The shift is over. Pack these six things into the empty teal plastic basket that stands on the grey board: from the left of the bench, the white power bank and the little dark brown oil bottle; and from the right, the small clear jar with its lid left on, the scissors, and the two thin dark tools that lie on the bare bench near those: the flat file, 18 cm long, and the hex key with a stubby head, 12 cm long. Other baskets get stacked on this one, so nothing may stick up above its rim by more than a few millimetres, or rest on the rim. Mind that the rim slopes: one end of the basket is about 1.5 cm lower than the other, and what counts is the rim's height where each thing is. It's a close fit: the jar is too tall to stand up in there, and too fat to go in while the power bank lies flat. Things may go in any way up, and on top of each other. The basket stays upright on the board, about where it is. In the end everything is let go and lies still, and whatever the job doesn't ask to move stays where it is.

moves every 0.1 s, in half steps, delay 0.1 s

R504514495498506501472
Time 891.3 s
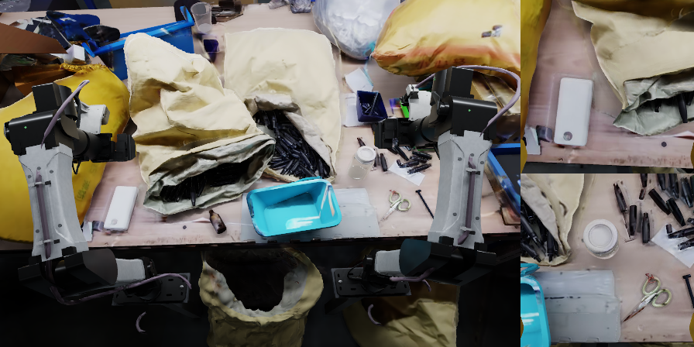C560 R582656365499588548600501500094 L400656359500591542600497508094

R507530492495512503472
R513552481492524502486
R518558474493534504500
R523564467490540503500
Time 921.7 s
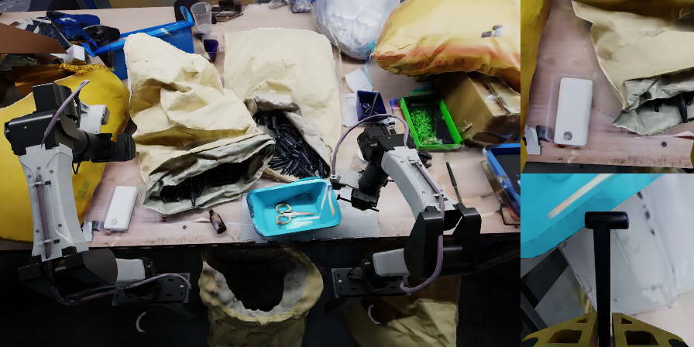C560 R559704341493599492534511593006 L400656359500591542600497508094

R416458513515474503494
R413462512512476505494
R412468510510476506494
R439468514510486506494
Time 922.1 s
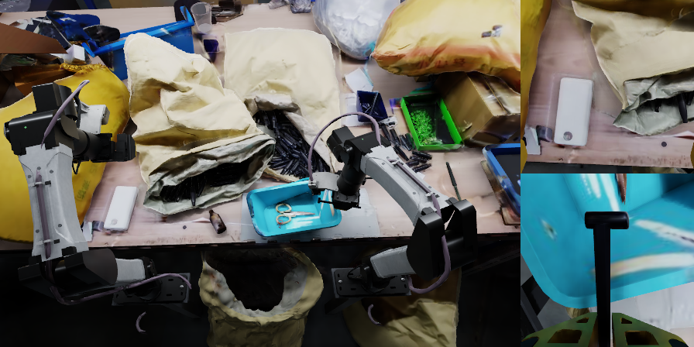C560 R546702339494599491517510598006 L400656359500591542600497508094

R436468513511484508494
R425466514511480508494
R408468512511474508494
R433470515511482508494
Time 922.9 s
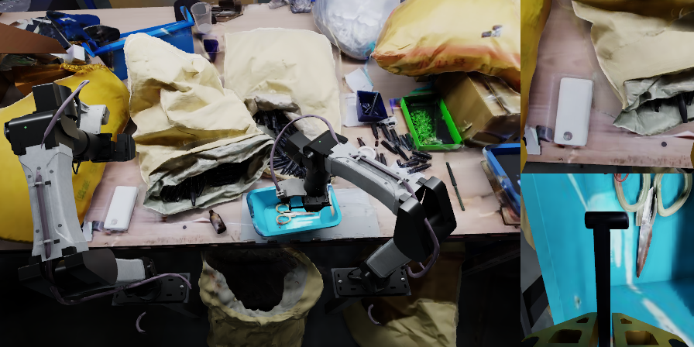C560 R526702337497599488492512599006 L400656359500591542600497508094

R451470511510488510494
R457468513510490510494
R458466515510492510494
R459468514509492511494
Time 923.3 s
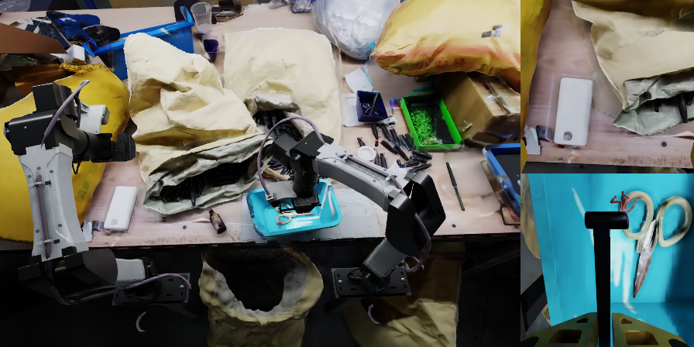C560 R520702337497599488486511598006 L400656359500591542600497508094

R464468513508492509494
R466468512508492509494
R466468512509492511494
R466468512509492511494
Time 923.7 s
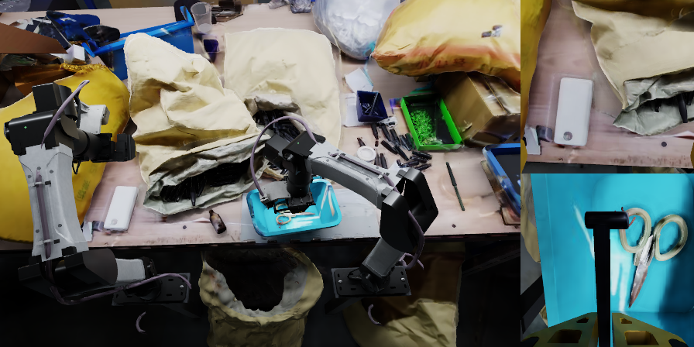C560 R517702336498599487483512598006 L400656359500591542600497508094

R470468512509494511494
R476468514509494509494
R480468513509496509494
R481470515510496510494
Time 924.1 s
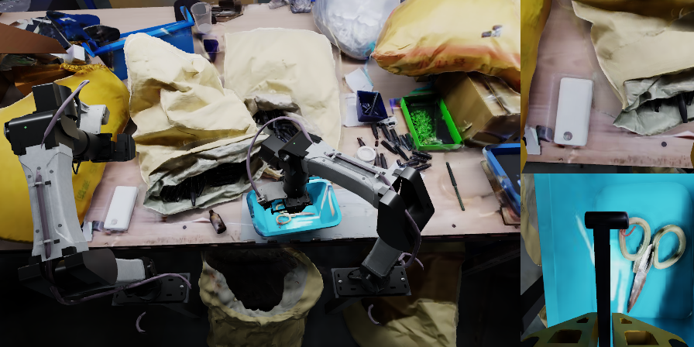C560 R516702336498599487481512597006 L400656359500591542600497508094

R483470514510498510494
R485470513510498510494
R486474512508498509494
R492480507506498506494
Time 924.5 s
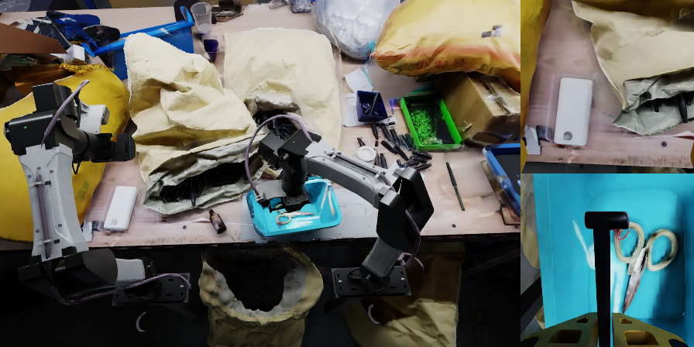C560 R514700337495599489480510598006 L400656359500591542600497508094

R496486505505498504494
R500490500
R500492500
R500492500
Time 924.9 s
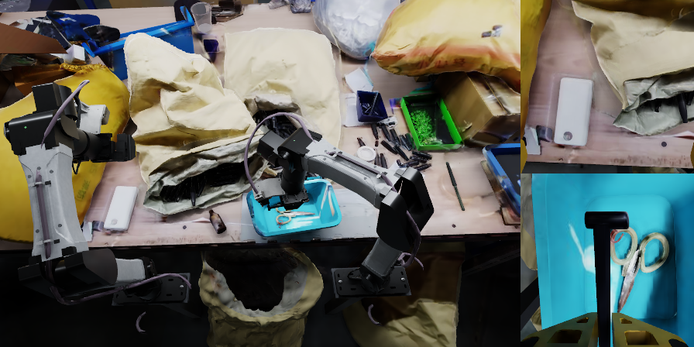C560 R513699338494599490479508598006 L400656359500591542600497508094

R500494500
hold
hold
hold
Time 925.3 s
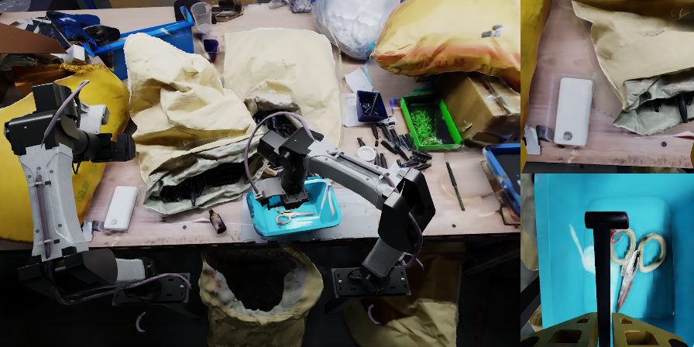C560 R513698338493599491479507598006 L400656359500591542600497508094

hold
R503522501
R504544500
R510572497499498498494
R517592490494496494494
R519596489493496492494
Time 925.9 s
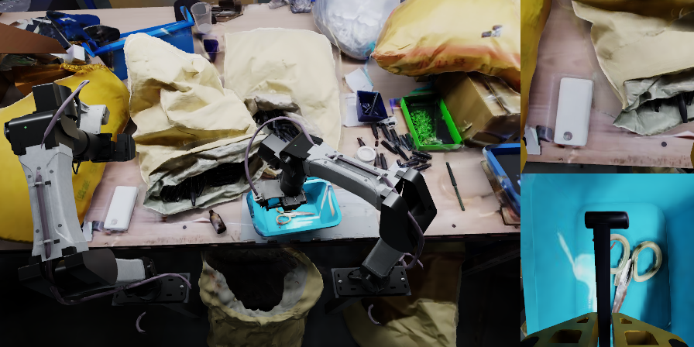C560 R512706339491599493478504597006 L400656359500591542600497508094

R522590490493496492494
R522578490492498491494
R520574491492500491494
R518570492492500491494
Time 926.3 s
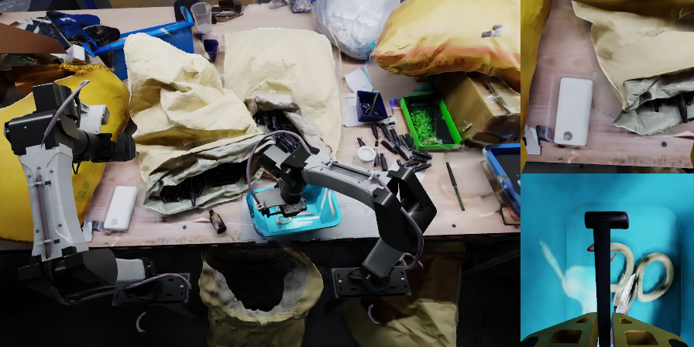C560 R512713338490599494476503597006 L400656359500591542600497508094

R520568491491502489494
R520562491491502489494
R519558494491502489494
R520554491491502489494
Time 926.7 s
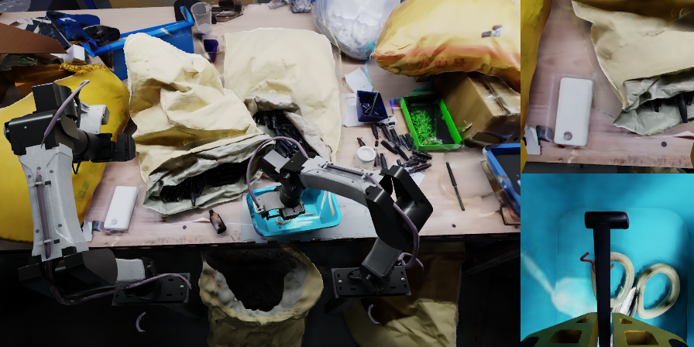C560 R512718339490599494475503597006 L400656359500591542600497508094

R520548491491502489494
R520546491492502491494
R519548494492502491494
R520552491491502489494
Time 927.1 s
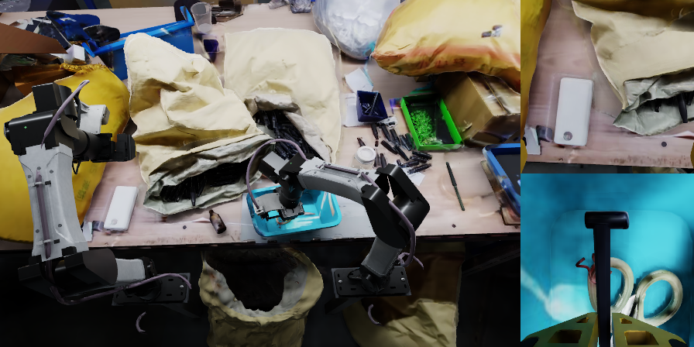C560 R512721339490599494475503597006 L400656359500591542600497508094

R522548490491502489494
R522542490491502489494
R522536490492502491494
R522536490492502491494
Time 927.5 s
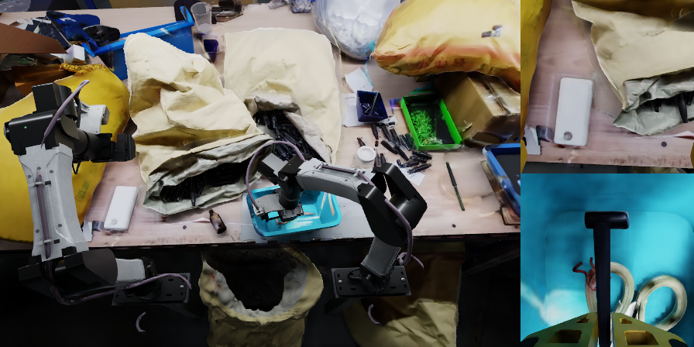C560 R512722339490599494475504597006 L400656359500591542600497508094

R522536490492502491494
R522534490492502491494
R518528492493502492494
R510516497
R505506502
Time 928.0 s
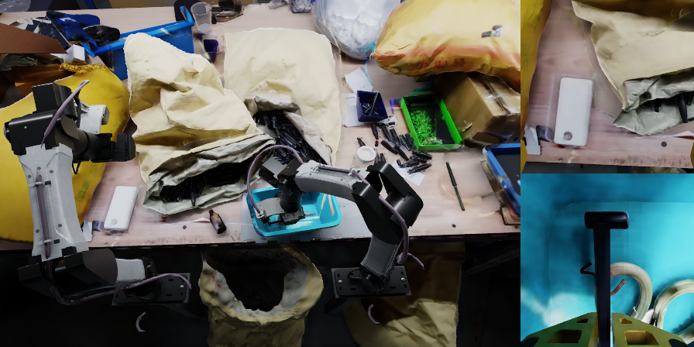C560 R514726337494599490475508597006 L400656359500591542600497508094

R504502503
hold
hold
R500502500500500500520
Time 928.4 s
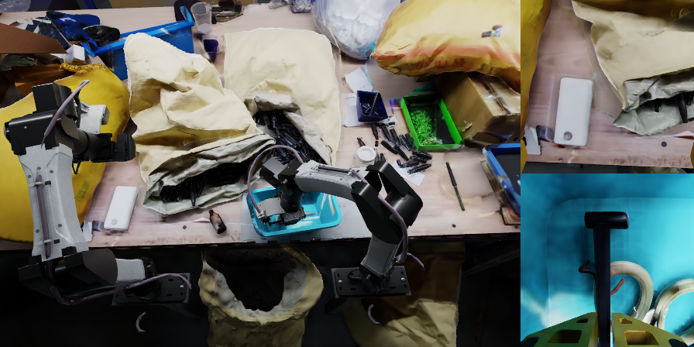C560 R514727337494599490476508597006 L400656359500591542600497508094

R500502500500500500520
R500500500500500500515
hold
hold
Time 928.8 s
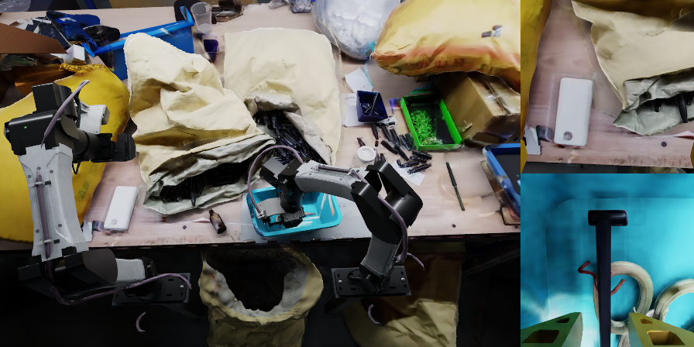C560 R514727337494599490476508597025 L400656359500591542600497508094

hold
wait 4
R500492500 L518514492500496500464
R500484500 L537528484500492500464
R499474503 L556542473497486499483
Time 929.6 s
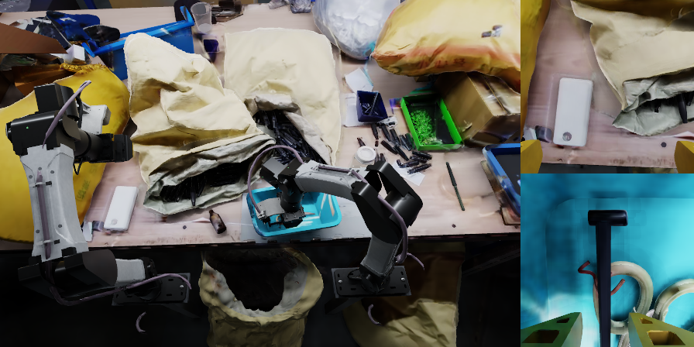C560 R515727337495599489476509597025 L404660359500591542600496507059

R497462506 L559546467500480500500
R489454513505500504500 L553546468500476500500
R481432520508500507500 L549548468500472500500
R480416522509500509500 L549548468498472501500
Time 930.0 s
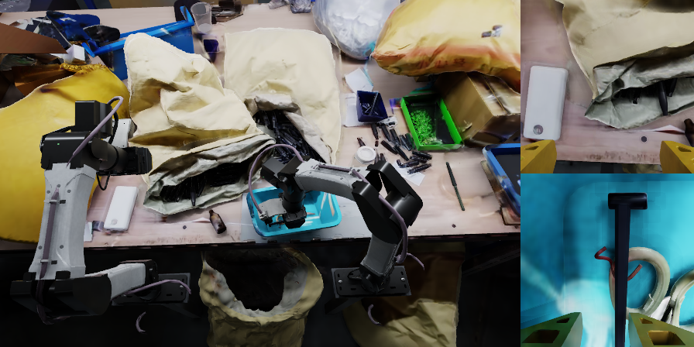C560 R516724336498599486476513596025 L415666354500591541599496510059

R480410525510500510500 L543546471498472501500
R490404531513504515500 L543546474501470502500
R505402534513506520500 L545548475503468501500
R510408531514508522500 L539542476503470501500
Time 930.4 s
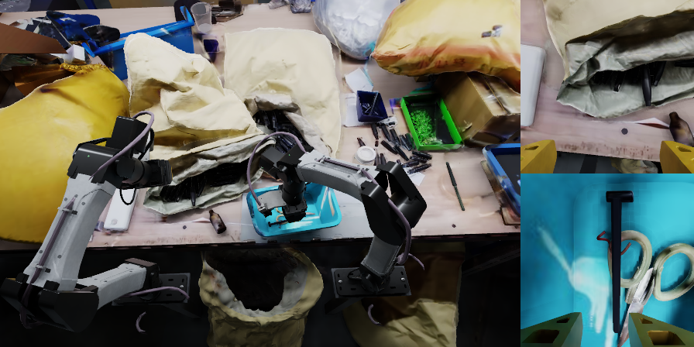C560 R517713339497599487479512597025 L425675349497592539599497516059

R519426530516510528500 L537542477504470503500
R532444528514514533500 L542542477505470502500
R539460520510514531500 L538540478505472502500
R542472513509514532500 L539544480505470502500
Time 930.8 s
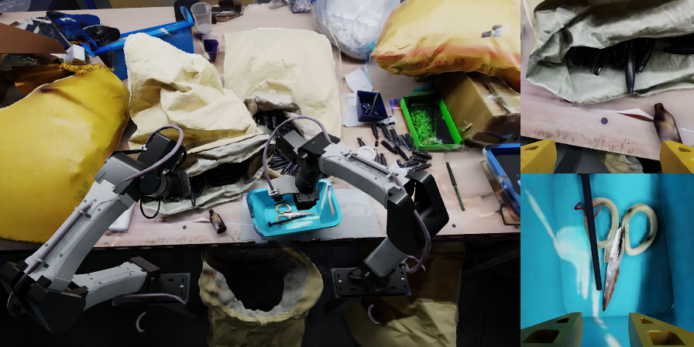C560 R524705345485599496488502599025 L435681344494592538597497524059

R541478511507512533500 L545548482504470503500
R540478510507512533500 L544550480501472502500
R535476510510510534500 L545550482503470501500
R534476511510510534500 L548550480505470502500
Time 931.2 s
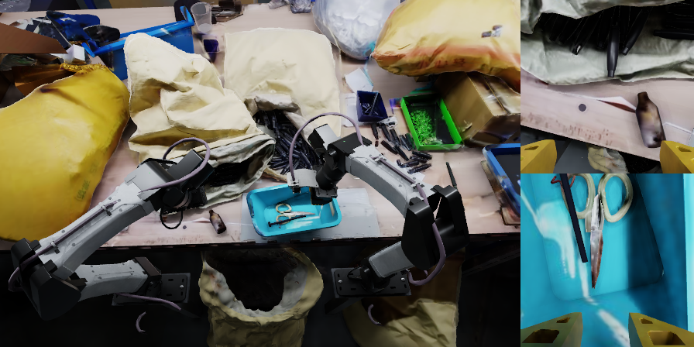C560 R534705348472596502499498600025 L444689340491593536595497532059

R536476512510510534500 L554554477504472503500
R537476513512510534500 L553556475504472503500
R537476513513510536500 L551556476505472502500
R533474514512510534500 L549552477505472502500
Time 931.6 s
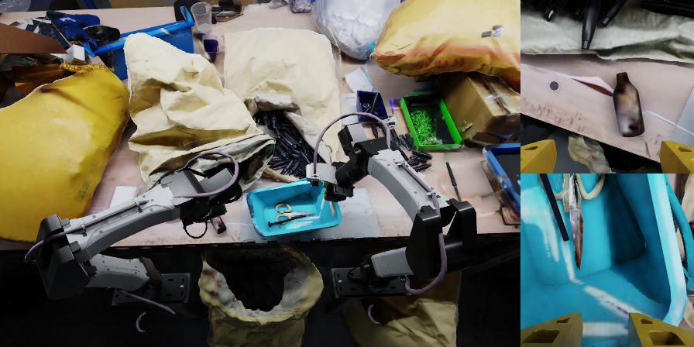C560 R544704351461592509511495599025 L455697335487593535592498540059

R539472520514512538500 L546548479505474502500
R548470524518514540500 L544544480505476502500
R529472516517508534500 L531528490506482499500
R529472518520506535500 L516510500508486498500
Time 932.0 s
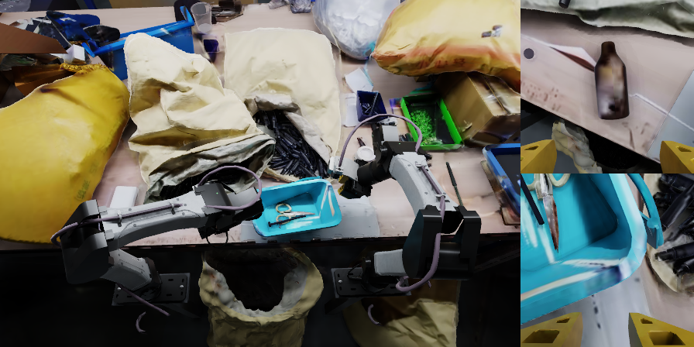C560 R555703355450584519525494597025 L462706330482593532588501548059

R536472523520510539500 L508496507507490496500
R530476520516508532500 L506496506506494499500
R531478522517508534500 L507496508506498499500
R540474526519512538500 L507496508
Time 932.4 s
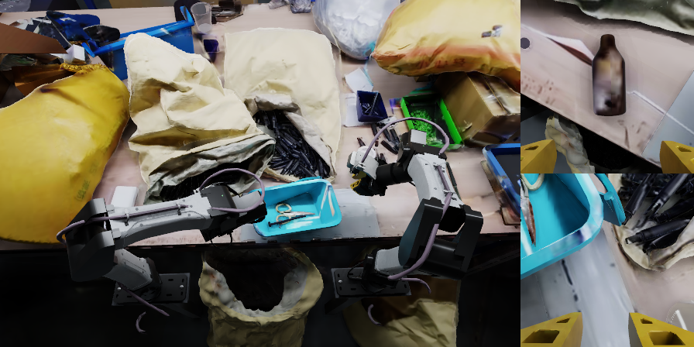C560 R563701358441576528533492594025 L463706330482593533586499551059

R532476524515510531500 L506496506
R534470529518512531500 L503496505
R547462535521516534500 L502498503
R543462536521514529500
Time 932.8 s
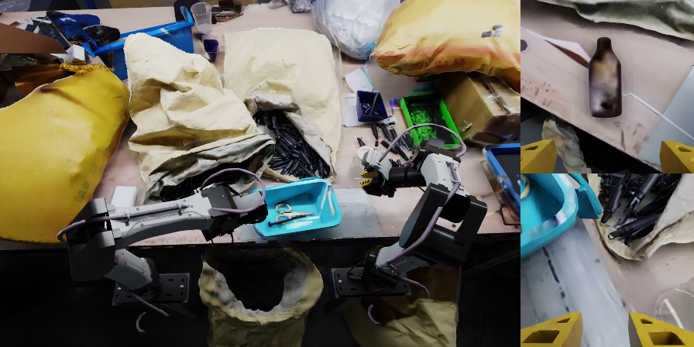C560 R572702361434565537545496589025 L463705330482592534586498551059

R545460539524514530500
R548458540524516530500
R547460538522514527500
R540460535521512525500
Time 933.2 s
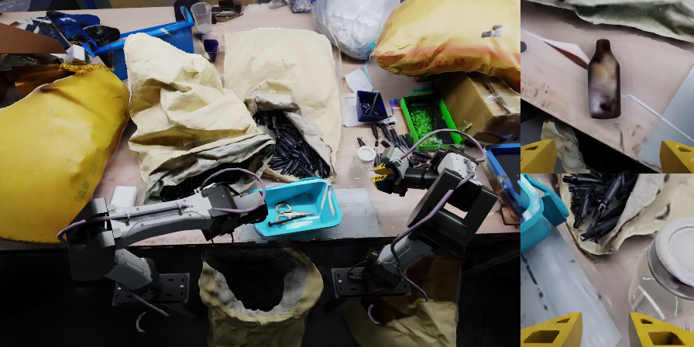C560 R581701364430554546554499584025 L463705330482592535586498551058

R537460534521512521500
R537464534520512519500
R533466530519512517500
R524468526517508514500
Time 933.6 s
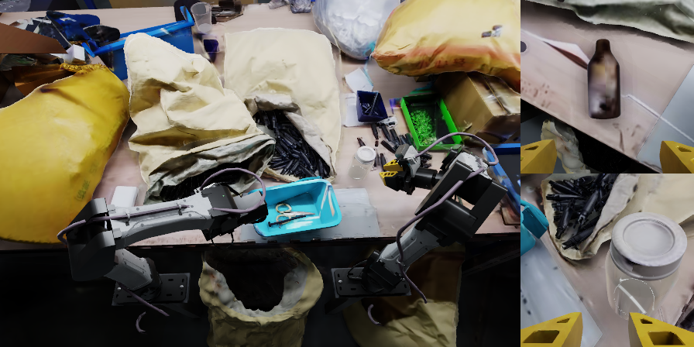C560 R586700367428546553559500580025 L463705330482592535586497551058

R520468523516508512500
R520468523513506511500
R521470521513508511500
R522472522513508511500
